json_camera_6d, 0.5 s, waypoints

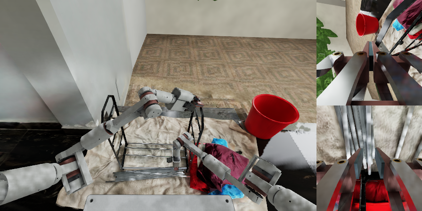R 113 401 995, 6 65 76, -1 -76 65, 22. L 193 -4 689, 74 11 66, -48 77 41, 0. Base. Camera 1045, 0 -71 -71
{"right": {"position": [0.113, 0.401, 0.995], "rotation": [-0.998, 0.048, 0.044, -0.008, -0.758, 0.653], "gripper": 0.022}, "left": {"position": [0.193, -0.004, 0.689], "rotation": [0.468, 0.625, -0.625, -0.483, 0.773, 0.412], "gripper": 0.000}, "base": [0.000, 0.000, 0.000]}

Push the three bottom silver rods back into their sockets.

{"right": {"position": [0.115, 0.405, 1.000], "rotation": [-0.998, 0.054, 0.022, -0.026, -0.748, 0.664], "gripper": 0.023}, "left": {"position": [0.192, -0.001, 0.693], "rotation": [0.465, 0.630, -0.623, -0.507, 0.766, 0.396], "gripper": 0.000}, "base": [0.000, 0.000, 0.001]}
